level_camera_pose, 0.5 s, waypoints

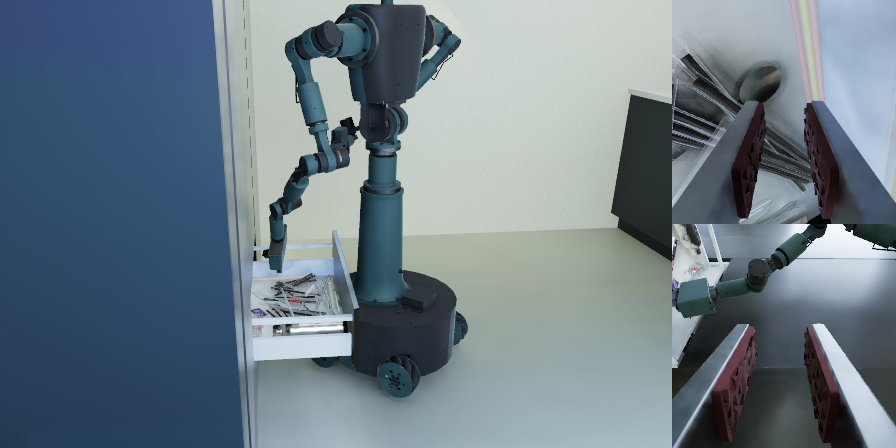R -22 526 2242, -32 1 -95, 1 -100 -1, 21. L -201 868 1928, -2 91 41, 7 -41 91, 17. Base. Camera 943, 0 34 94, 100 0 0
R495632810468501405501400499021 L450717732498591541507459591017 B500500500

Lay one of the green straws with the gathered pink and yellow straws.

R495632810468501405501400499020 L449716712480597487558522578016 B500500501
